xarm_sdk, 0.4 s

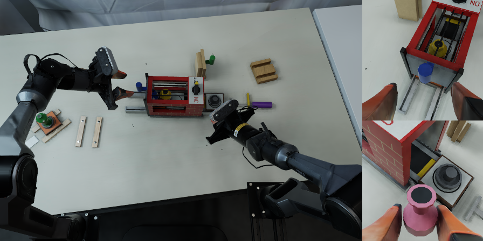R 265 -179 91, 63 25 -74, 46 -88 9, 30. L 376 96 176, 17 -69 -71, -97 -24 0, 53. Camera 6 -2 869, 32 -7 -94, -14 -99 2
right.set_servo_cartesian([265.5, -178.7, 90.8, 173.2, -42.0, 32.1])
right.set_gripper_position(253)
left.set_servo_cartesian([376.0, 96.5, 176.3, -179.6, -44.9, -76.5])
left.set_gripper_position(449)

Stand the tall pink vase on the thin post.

right.set_servo_cartesian([317.0, -184.9, 104.0, 178.4, -57.4, 14.5])
right.set_gripper_position(156)
left.set_servo_cartesian([376.1, 96.5, 176.4, -179.8, -45.0, -76.4])
left.set_gripper_position(445)
